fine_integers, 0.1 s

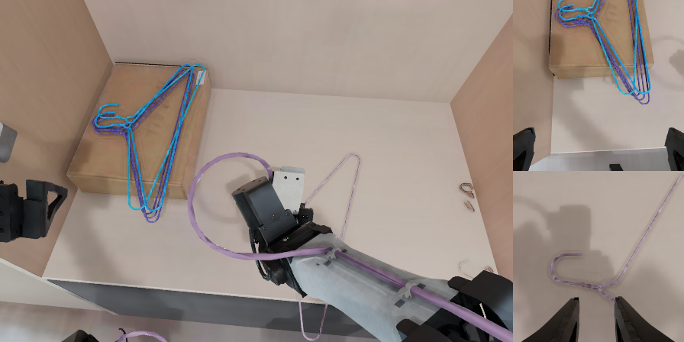R 310 -63 98, 68 -6 -73, -5 -100 3, 22. L 210 293 299, 67 -4 -74, -4 -100 1, 89. Camera 21 -37 705, 52 5 -85, 9 -100 0
30970,-6319,9809,28777,-561,11424,2241,20952,29270,29866,29088,-584,11220,8873

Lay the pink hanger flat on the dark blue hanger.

30232,-9388,10411,28579,-1413,11786,2310,20960,29244,29876,29080,-588,11225,8960
